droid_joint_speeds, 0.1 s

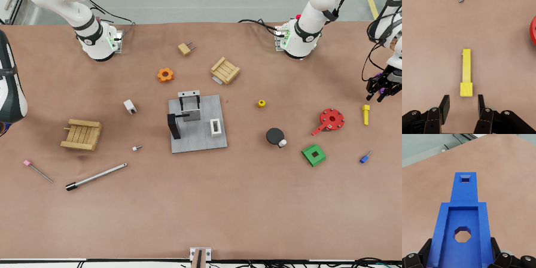R joints 13 26 -28 -107 -23 107 126, 491 -768 173, -46 -47 -75, -77 64 7, 77. L joints -127 -6 165 -153 -72 163 120, 342 800 63, 41 -8 -91, -20 -98 0, 44. Camera 827 30 932, -34 -2 -94, 0 100 -2

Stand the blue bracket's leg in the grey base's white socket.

[0.01, -0.12, -0.01, -0.03, -0.01, -0.04, -0.07, 0.58, 0.00, 0.00, 0.00, 0.00, 0.00, 0.00, 0.00, 0.51]
